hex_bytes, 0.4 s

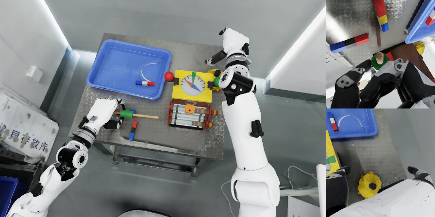R 172 565 476, -34 79 51, 45 -34 82, 96, tips -4 71 216, -2 186 205, -15 117 145, -33 120 143, -51 125 142. L -148 716 298, 79 59 14, 14 -40 91, 25, tips 86 102 176, 87 158 181, 74 120 126, 90 120 117, 107 125 111. Camera 799, 0 91 41, 100 0 0

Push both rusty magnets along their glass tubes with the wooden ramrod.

8008008008008008000A980080080080080080080080080080080080080080080052D4D6B919F77D4590FFF800800800800800800800800800800800800800800800
